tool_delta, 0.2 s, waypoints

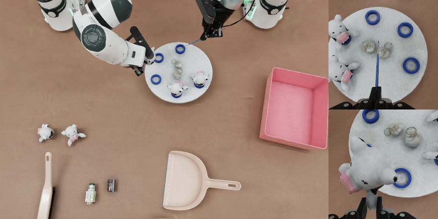R -123 850 497, 23 92 31, 53 15 -84, 18. L 138 799 586, -33 93 -13, -30 2 95, 3. Camera 1047, -2 94 34, 100 2 0

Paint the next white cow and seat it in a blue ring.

R565507531512502469482 L496514501494503510497
